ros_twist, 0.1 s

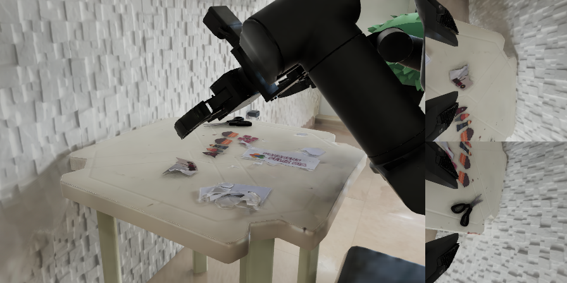R 394 -217 108, 88 25 -41, 28 -96 2, 82. L 387 212 110, 75 -7 -66, -5 -100 4, 82. Camera 40 716 305, 48 -81 -34, -86 -51 0

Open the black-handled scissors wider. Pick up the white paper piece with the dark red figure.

right_twist: {linear: {x: 0.079, y: 0.013, z: -0.055}, angular: {x: -0.24, y: 0.49, z: 0.49}}
right_gripper: {position: 0.059}
left_twist: {linear: {x: 0.059, y: -0.023, z: -0.069}, angular: {x: -0.04, y: 0.47, z: 0.32}}
left_gripper: {position: 0.082}
